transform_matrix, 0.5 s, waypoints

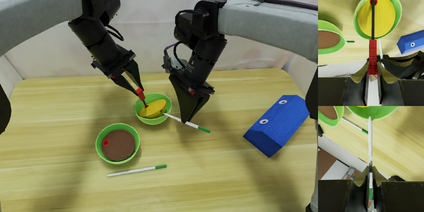R 266 -65 123, -35 39 -85, 26 -83 -48, 5. L 336 53 155, -9 -43 -90, 55 -77 31, 13. Camera -4 45 544, 58 -9 -81, -9 -99 5
right matrix: 0.899 0.263 -0.350 0.266 0.394 -0.834 0.385 -0.065 -0.191 -0.485 -0.854 0.123; gripper: 0.005
left matrix: 0.827 0.554 -0.093 0.336 0.468 -0.771 -0.433 0.053 -0.311 0.314 -0.897 0.155; gripper: 0.013

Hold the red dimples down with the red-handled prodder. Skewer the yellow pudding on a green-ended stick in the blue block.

right matrix: 0.902 0.254 -0.349 0.267 0.386 -0.837 0.387 -0.068 -0.194 -0.484 -0.853 0.124; gripper: 0.000
left matrix: 0.827 0.554 -0.093 0.335 0.467 -0.771 -0.433 0.052 -0.312 0.315 -0.896 0.155; gripper: 0.000
